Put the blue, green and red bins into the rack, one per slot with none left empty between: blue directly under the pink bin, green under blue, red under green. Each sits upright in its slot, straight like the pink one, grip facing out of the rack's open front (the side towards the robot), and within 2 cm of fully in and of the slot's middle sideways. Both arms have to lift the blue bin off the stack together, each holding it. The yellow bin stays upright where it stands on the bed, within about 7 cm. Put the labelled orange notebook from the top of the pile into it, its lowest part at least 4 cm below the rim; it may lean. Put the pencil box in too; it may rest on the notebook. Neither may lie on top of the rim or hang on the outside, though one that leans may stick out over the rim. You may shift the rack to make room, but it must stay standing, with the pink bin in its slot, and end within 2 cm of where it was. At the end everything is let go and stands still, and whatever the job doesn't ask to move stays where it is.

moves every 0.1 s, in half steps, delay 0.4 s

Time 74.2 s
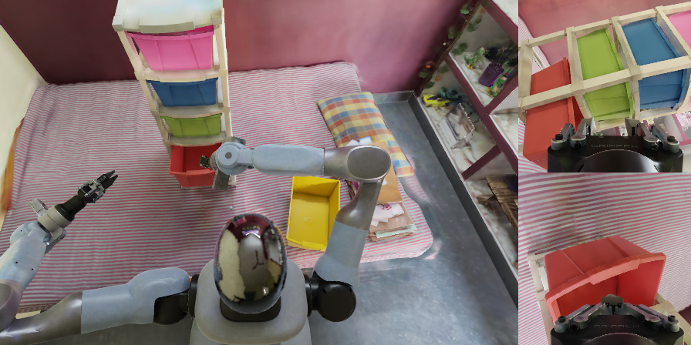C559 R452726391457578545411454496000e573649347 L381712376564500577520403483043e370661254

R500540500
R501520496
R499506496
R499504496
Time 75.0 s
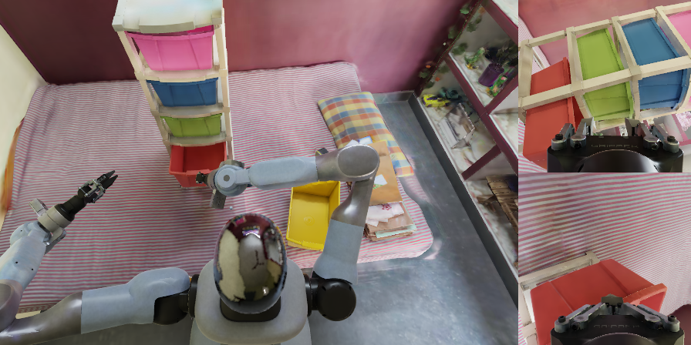C559 R446739385452575545415448495000e570655351 L381712376564500577520403483043e370661254

hold
hold
hold
hold
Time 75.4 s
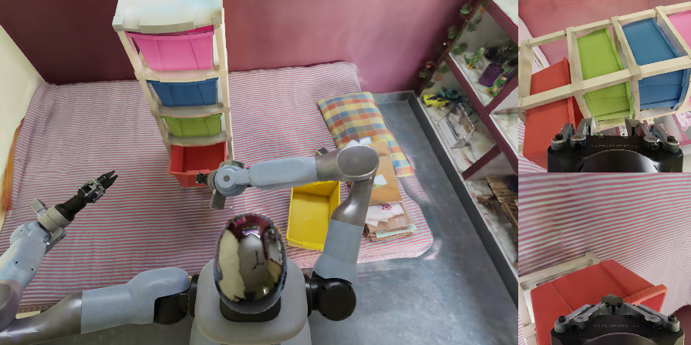C559 R446740385452575545414448495000e570656352 L381712376564500577520403483043e370661254

hold
R500502515
R498504530
R496504557
R495504575
R493504588
R492504590e487532519
R491504576e489534518
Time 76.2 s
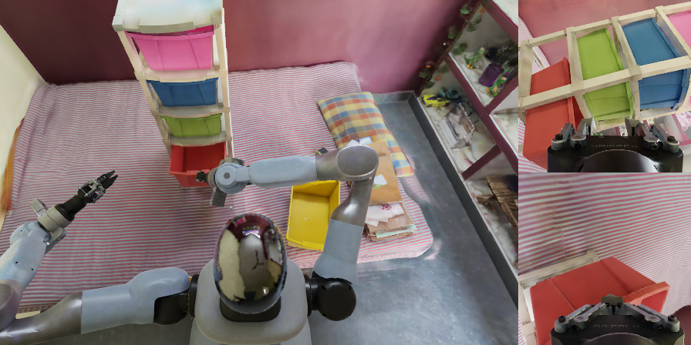C559 R446740388452576544414449494000e570657352 L381712376564500577520403483043e370661254

R493502561
R495498531
R498498515
hold
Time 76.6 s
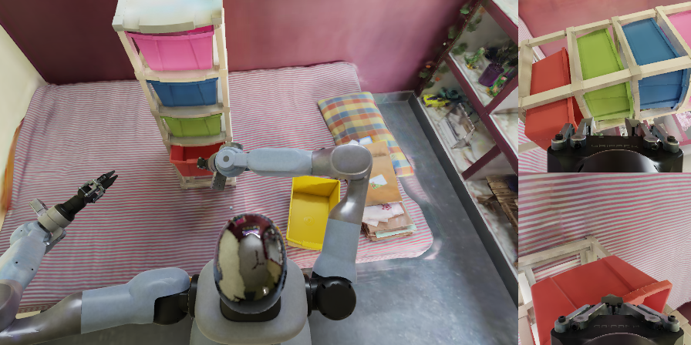C559 R445741404452576544414449494000e568661355 L381712376564500577520403483043e370661254

hold
R497500509
R496500520
R496500535
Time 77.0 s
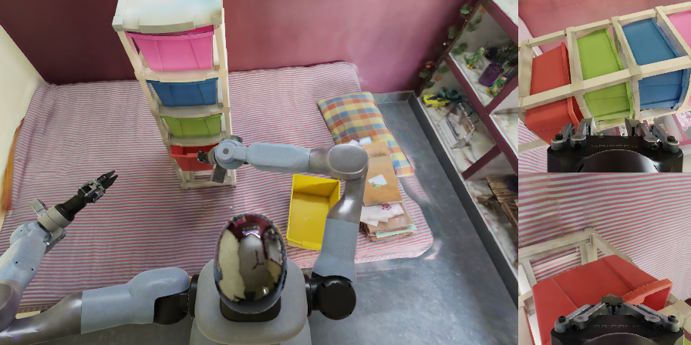C559 R444741409452576544414449495000e567664356 L381712376564500577520403483043e370661254

R496500543
R495502547
R495502547e489528512
R497500539e493528512
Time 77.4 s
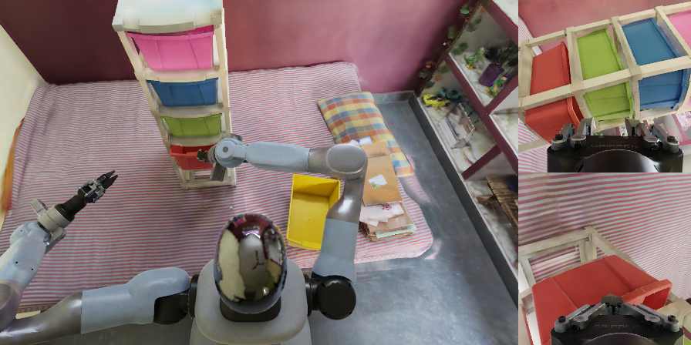C559 R444742411452576544414449495000e566664356 L381712376564500577520403483043e370661254

R497500530
R496498516
R498498507
hold
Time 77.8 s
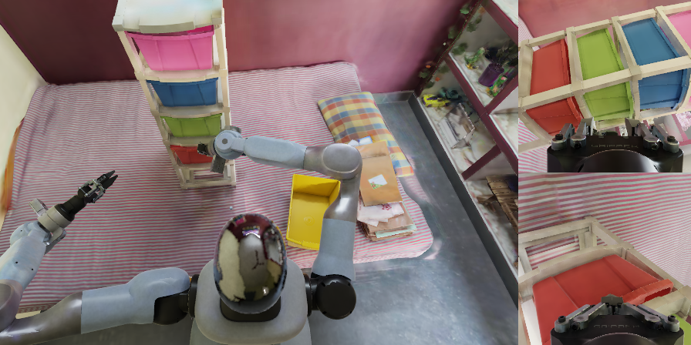C559 R443742420452576544414449495000e564667358 L381712376564500577520403483043e370661254

hold
R512500484 L514520485505496494500
R528502469501502502500 L527538473507492489500
R570510462499504504526 L551576462509486483500
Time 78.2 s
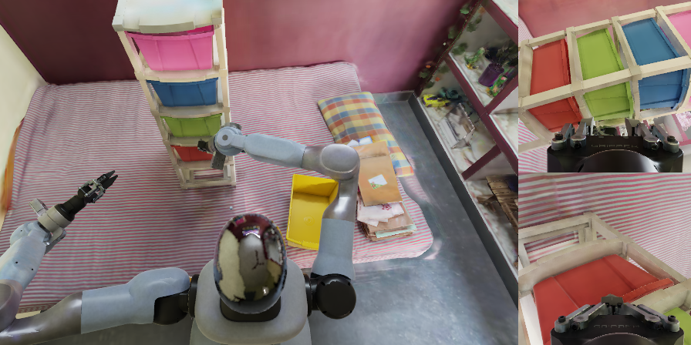C559 R443742422452576544414449495000e565669358 L381712376564500577520403483043e370661254

R599518462498506507526 L566594461512482478500
R628528474498508509522 L582616482507486475500
R632532475499508511507 L583616506506488477500
R640538481499512511500 L583610533503496482500
R638538481497512511500 L580608549498502488500
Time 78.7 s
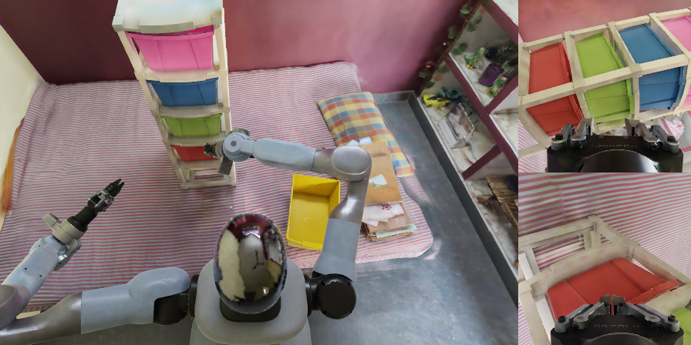C559 R452743418451574546416446497012e575669356 L387722371557489581515404477043e369664255

R638538481497512511500 L571598570495508491500
R640536485499514511500 L572594579492512494500
R637538484499514511500 L571578591489516497500
R637536484499514511500 L571570598482518497500
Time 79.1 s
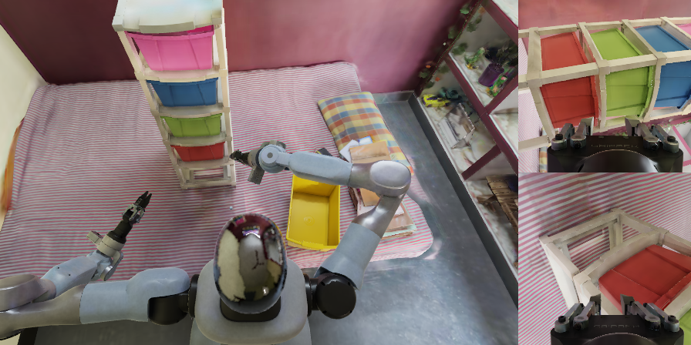C559 R480748416449570550420440504026e601674345 L403744374550479584503404474043e362682265

R638536481499516511500 L567556605477516499500
R638534481502516512500 L567548605471512502500
R638536479502516512500 L551528587475508501500
R640536481501518510500 L541514567481506499500
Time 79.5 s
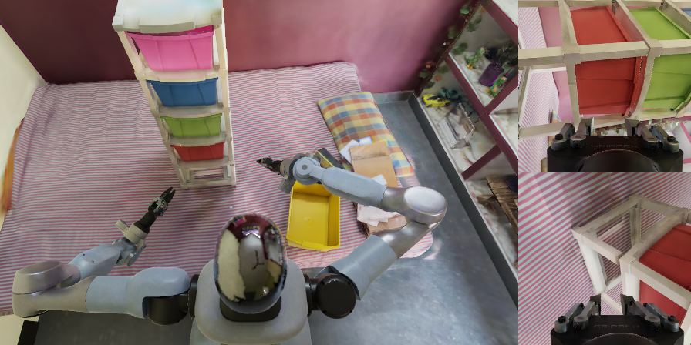C559 R509754415449566555426433511026e622682325 L419764390557484580497402483043e360702278

R638534479501518510500 L519506536490502501500
R638532479502518512500 L507496515e501512496
R644532480502520512500 Le501510489
R646532479503522510500
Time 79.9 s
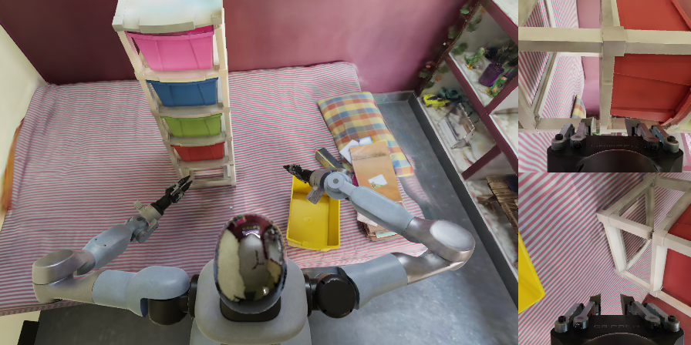C559 R537760412450560562434427517026e635690301 L432774408564500577496400503043e362712287

R645532475503522510500
R642532472503520510500
R646532471503520510500
R646530471503520510500
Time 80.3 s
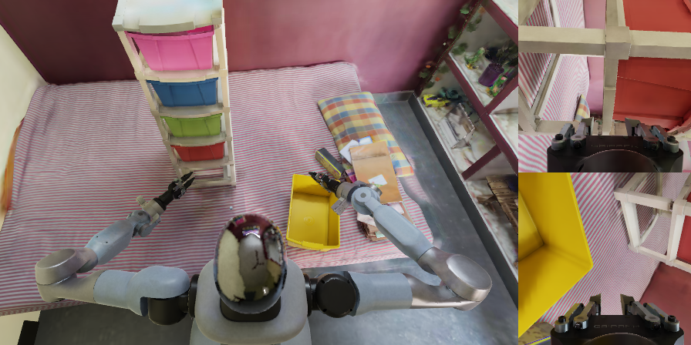C559 R565766408454555570442422523026e639696279 L433774412564502577496400505043e362714287

R647530468503522510500
R648530466503522510500
R647530462504522507500
R649528461504522507500
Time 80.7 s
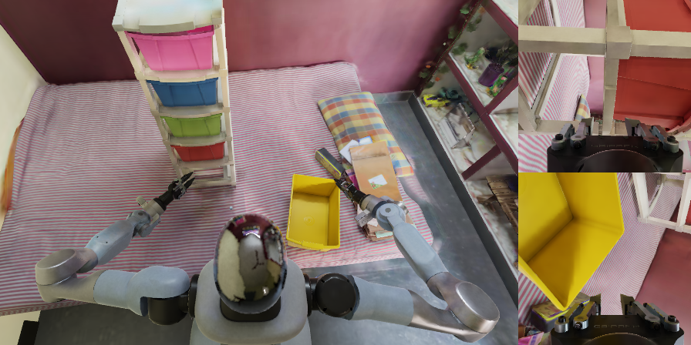C559 R593771403460549577452417528026e638699262 L433774412564502577497400505043e362715287

R646528458502522508500
R650526457502522508500e495512483
R649524453504522507500e496514487
R649520453506524507500
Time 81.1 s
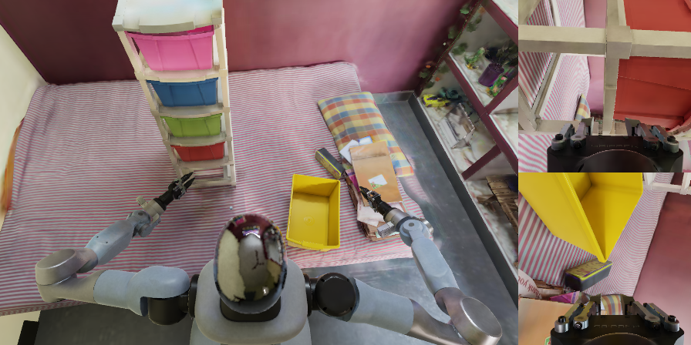C559 R621776396468544584461413531026e636700254 L433774412564502577497400505043e362715287

R638522459504522505500
R628524461502520506500 Le502508491
R589534490501514504500 Le502510491
R559546507500510500500
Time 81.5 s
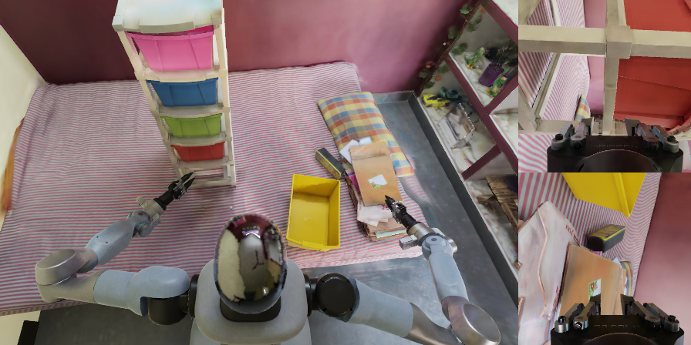C559 R649780388478539589471410533026e635701251 L433774412564502577497400505043e362715287

R521544523
R509540522
R500524513
R500510500
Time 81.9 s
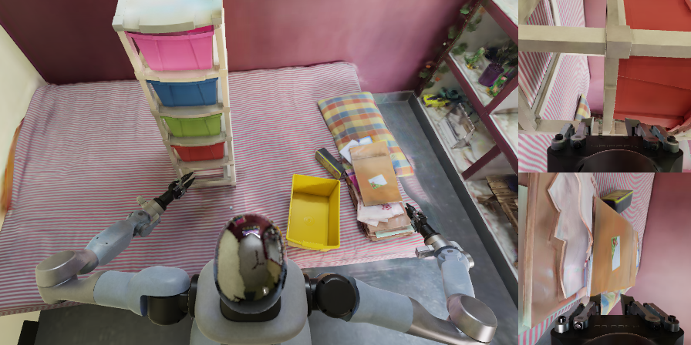C559 R670786383487537592479408534026e637701258 L433774412564502577497400505043e362716286

R503502497
Re500496506
hold
hold
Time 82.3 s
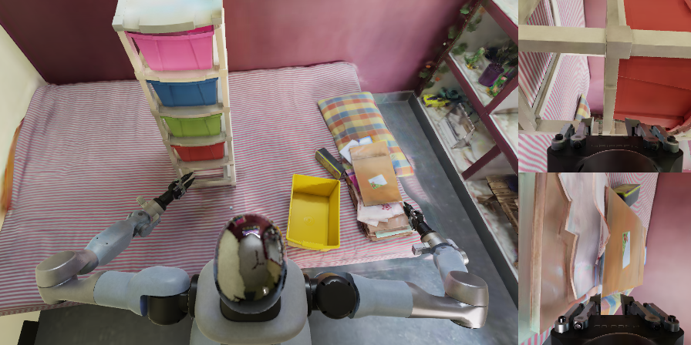C559 R672791387488537592478409534026e639698272 L433774412564502577497400505043e362716286

hold
hold
hold
L507500508
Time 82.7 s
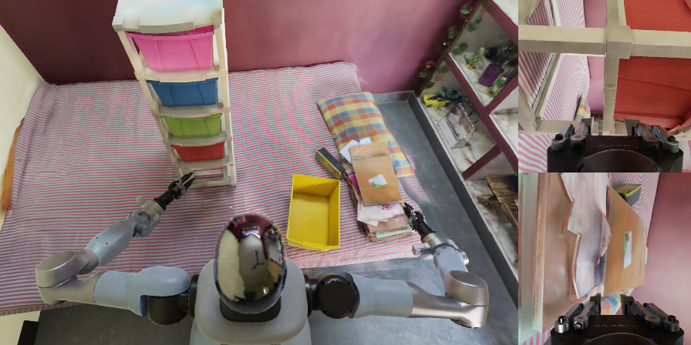C559 R672792386488538592478409534026e639698272 L433774412564502577497400505043e362716286

L513500517
L524498532
L530496543
L535494548
L533494547
L524496537e515536514
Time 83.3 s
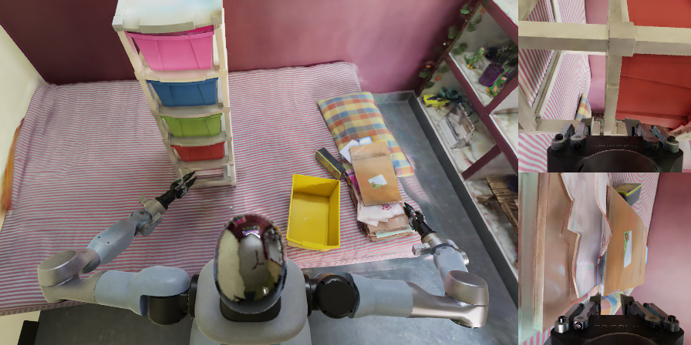C559 R672792386488537592478409534026e639698272 L435775414565503576497400506043e363718288

L515496529e512532507
L505498515500500500460
L502500506500500500460
L499500502500500500467
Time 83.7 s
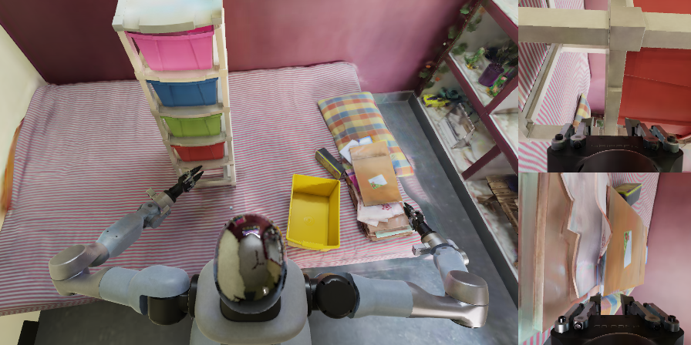C559 R672792386488537592478409534026e639698272 L443775422565502576497400506043e366723293

L499498502500500500484
L499498502500500500484
L499498502500500500484
L499494504
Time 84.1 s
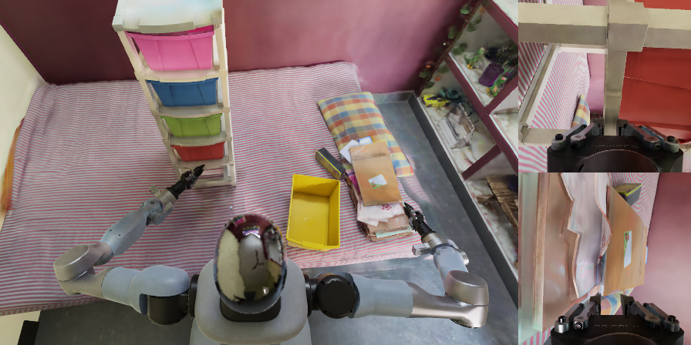C559 R672792386488537592478409534026e639698272 L444774424565502576497400506016e367727294

L500488506498498501490
L498478509494498500490
L497468511491498498490
L496458516493500498490
L495446518495500497490e497496490
L495438518495498497490e496496487
L496438514496498495490
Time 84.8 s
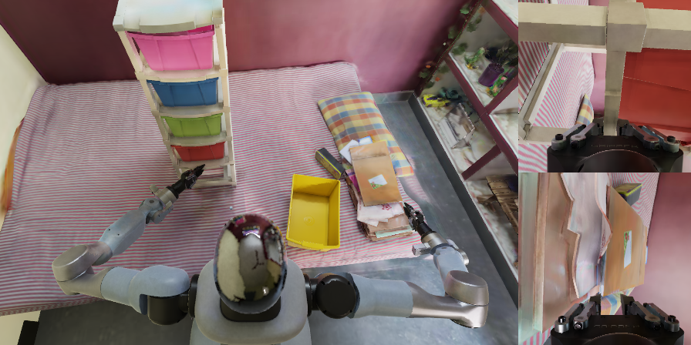C559 R672792386488537592478409534026e639698272 L444775425565507576497401511017e366726293

L499446498498500494490
L504454486499500496490
L509464466
L513470452
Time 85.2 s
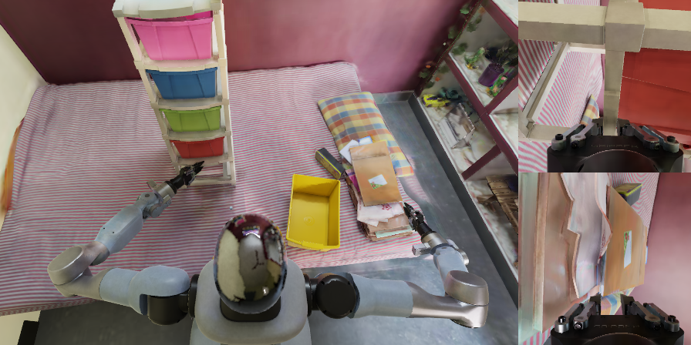C559 R672792386488537592478409534026e639698272 L444770427564513575497402519018e365724291

L513478440e487474458
L514482435e489472457
L516482435
L516482435
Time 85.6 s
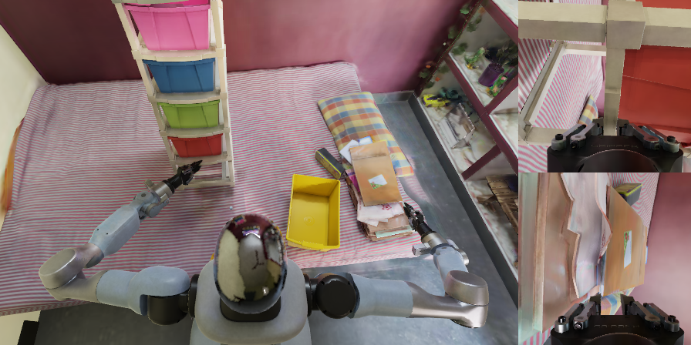C559 R672792386488537592478409534026e639698272 L443766423563514576497402521017e363719288

L516482435
L516482435
L516486437
L515488439
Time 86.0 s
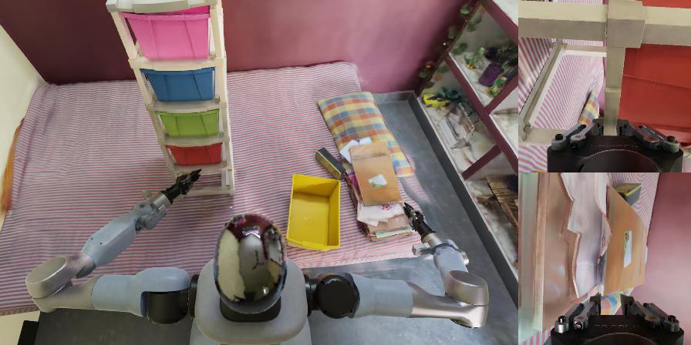C559 R672792386488537592478409534026e639698272 L443765411563514576496402521017e361712280

L515492445503504497490
L515498452506504498490
L515506460510502497490
L512512465510502497490
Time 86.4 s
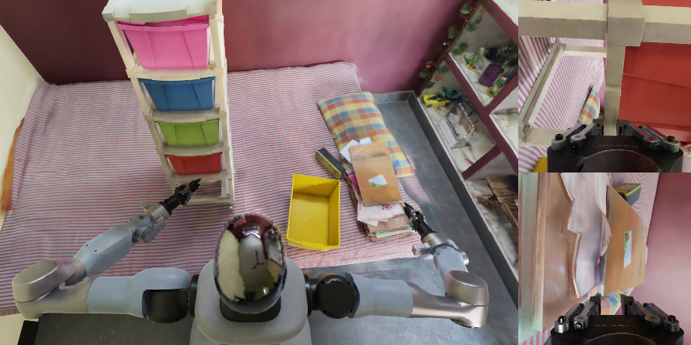C559 R672792386488537592478409534026e639698272 L444765399563514576496402521017e360703276

L512514471510502499490
L509514474512502498490
L508514479512500498490
L507512481510500497490
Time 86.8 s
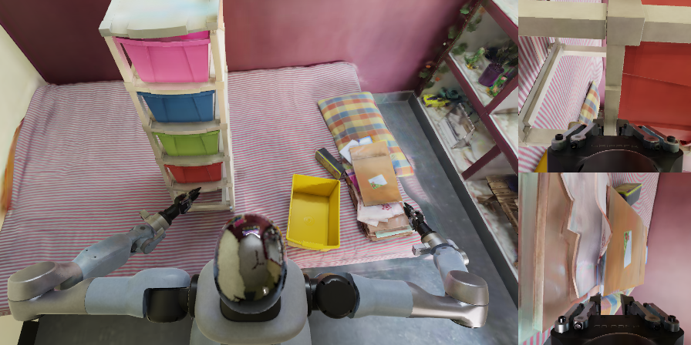C559 R672792386488537592478409534026e639698272 L445768390564511576497402517016e360700275

L506504486508500498490
L505502490508502498490
L505498494508502498490
L505498494506500498490
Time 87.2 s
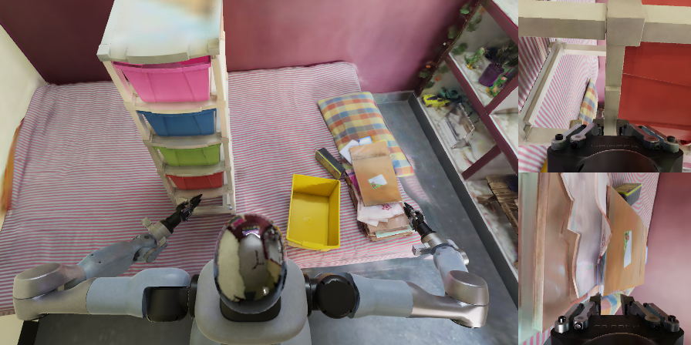C559 R672792386488537592478409534026e639698272 L446773385564507576498401511017e360703275

L505498494
L505500494e502512491
L504500493502502499528e502508491
L504500493501502498528
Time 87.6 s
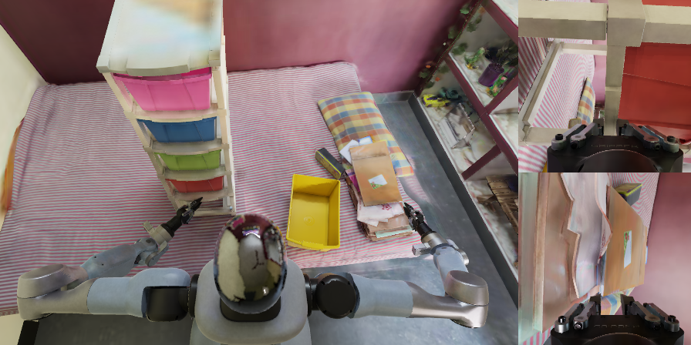C559 R672792386488537592478409534026e639698272 L446775383564504576498400507016e360706275

L501500496499500498524
L498500499500500500507
hold
hold
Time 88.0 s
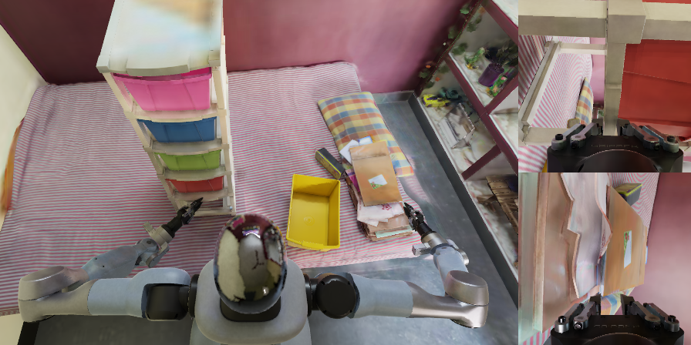C559 R672792386488537592478409534026e639698272 L447774382565502576497400505027e360707275

hold
R502508506507500502500 L488500489
R503514510512498505500 L480500477
R500542506508492500500 L466502458
R506552500511494503500 L457502446
R500544508509496502500 L453504441
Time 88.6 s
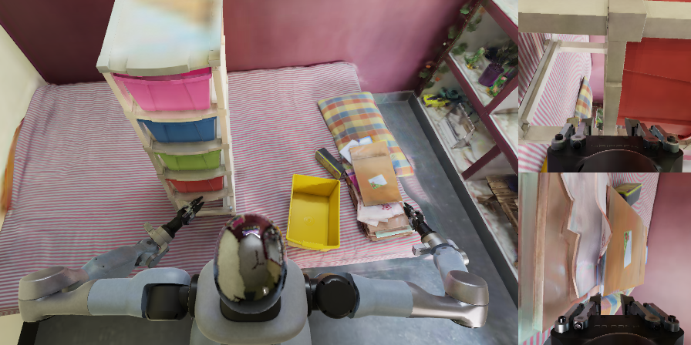C559 R672790387489535593480407532026e638698276 L446774382565502576497400505042e360707274

R500530515504498501500 L455504440
R499508525 L463506453
R491506532 L470506463
R492502528 L486504481
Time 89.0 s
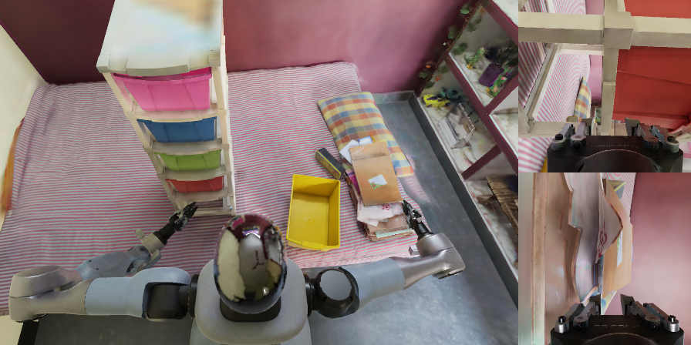C559 R672795391485523596483404521026e635703302 L439773374565501576496400504042e360699274

R491500526 L494504493
R494500514500498500474
R496502507500498500474
R499500502499500498483
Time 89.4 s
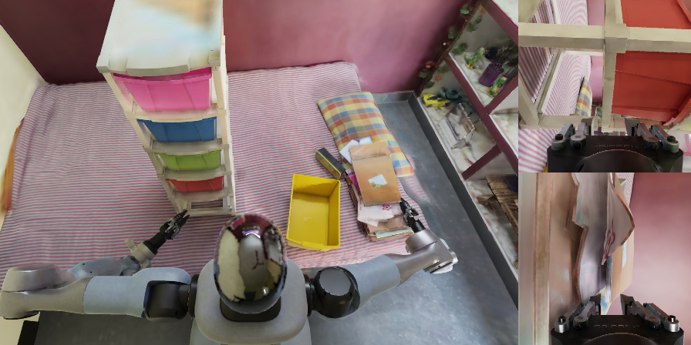C559 R672796396485521597483403519026e632709307 L433774365565502576497400505042e360692275

R500502500498500499489
R502502499498500501489
R501504498498500501489
R501504498
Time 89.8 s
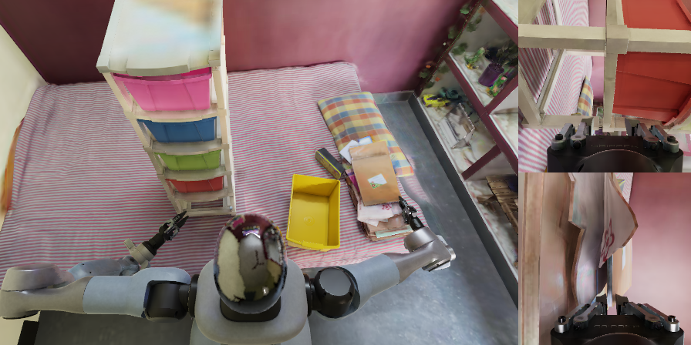C559 R671796399484521597482403518012e632709309 L432774365565502576497400505042e360691275

R501502498
R501502498
R501504498
R501504498
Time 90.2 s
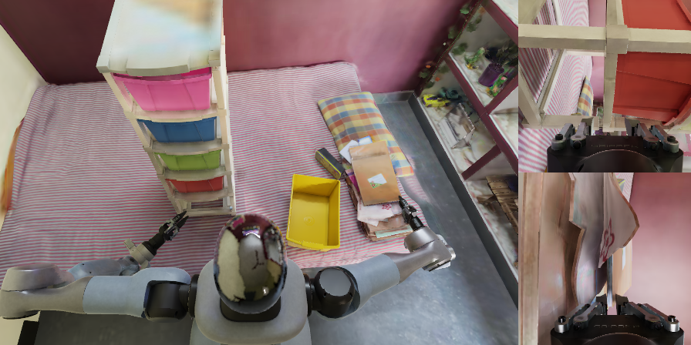C559 R671796399484521596483403518012e632708308 L432774365565502576497400505042e360691275

R501502498
R501502498
R501504498
R501504498
R501502498
R501502498
R501504498
R501504498
R501502498
R501502498
R501504498
R501504498
R501502498
R501502498
R501504498
R501504498
R501494498502500501490
R501484498503500503490
R501464498507498508490
R502446499510498512490
R504436499512498511491
R504428499512500513492
R504440499509500510494
R502446501511500507494
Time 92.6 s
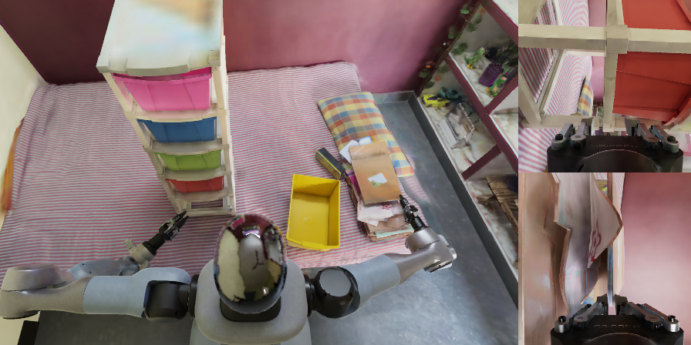C559 R670791399482517597487402515009e633707307 L432774365565502576497400505042e360691275

R501470502506500505494
R502486499
R502494499
R502496499
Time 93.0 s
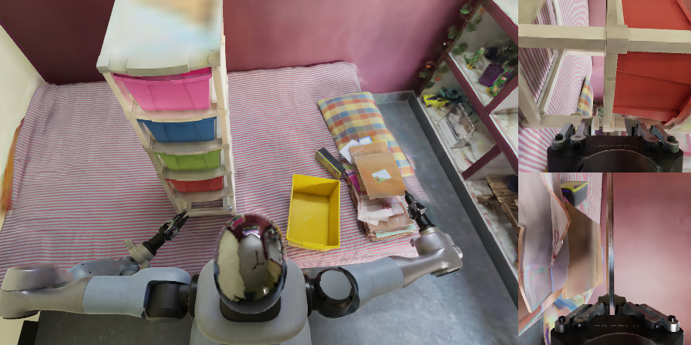C559 R670780399481509598493401508007e635703303 L432774365565502576497400505042e360691275

R504496499
R504496499
R504496499
R502494501
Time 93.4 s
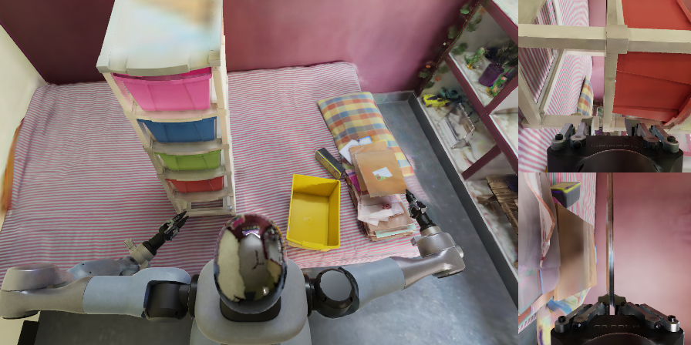C559 R670778399480508598495400507007e635701302 L432774365565502576497400505042e360691275

R502494501
R502496499
hold
R502496499
R502496499
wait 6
R498480509502498501494
R495460518505496503494
R487452554504490493494
R477458582501484481494
R460466604495476468494
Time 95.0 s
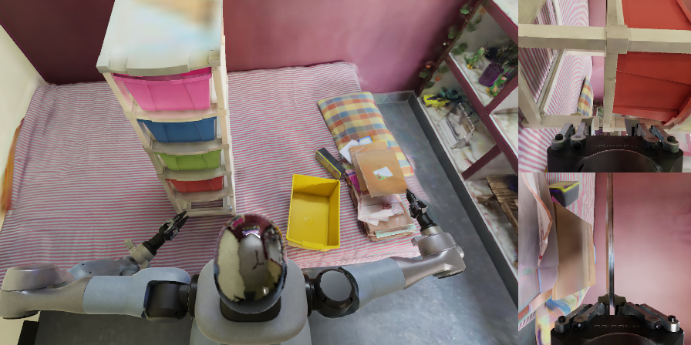C559 R670777399480507598495400507007e635701302 L432774365565502576497400505042e360691275

R454474606488472460494e483486547
R450466584487470458494e486468531
R446448564488468460494
R436432532487466464494
